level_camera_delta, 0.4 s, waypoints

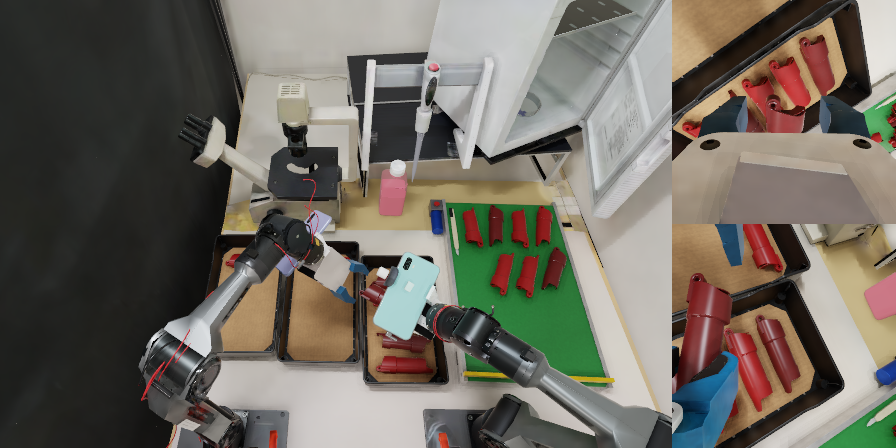R 126 866 354, -32 78 54, 48 -35 80, 32. L 31 845 398, 43 89 15, 45 -36 82, 53. Camera 1007, -2 83 56, 100 2 0

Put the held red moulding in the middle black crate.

R498496501502498497494 L501497501503500500501
